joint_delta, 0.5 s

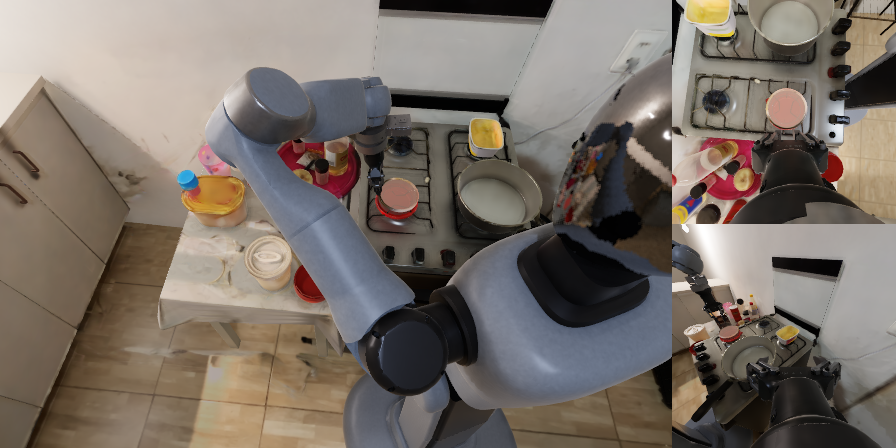R joints -142 47 111 122 54 -32 -49, 303 -458 383, 75 31 -59, 39 -92 1, 102. L joints 132 71 -76 -90 -57 24 50, 460 20 248, -5 -17 -98, -94 34 -1, 27. Camera -106 342 1113, 49 -18 -85, -33 -94 0

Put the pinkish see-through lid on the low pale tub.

L500516498508487503502501
